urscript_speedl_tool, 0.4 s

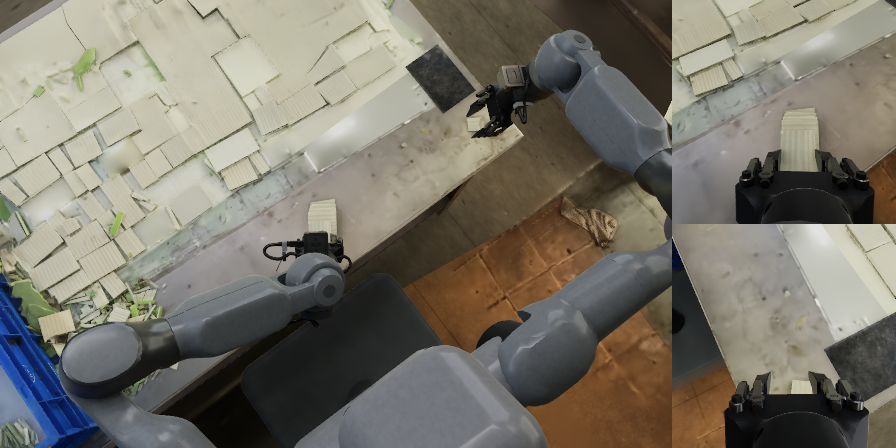R 296 1343 485, -34 94 -7, -18 1 98, 51. L -34 1321 234, -2 89 46, 100 0 4, 45. Camera 1400, 0 98 19, 100 0 0

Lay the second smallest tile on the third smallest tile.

speedl(in_tool([-0.061, 0.034, -0.020, -0.12, 0.01, 0.23]), a=5) # right
rq_move(113) # right
speedl(in_tool([-0.002, 0.005, -0.001, -0.01, 0.00, 0.00]), a=5) # left
rq_move(158) # left
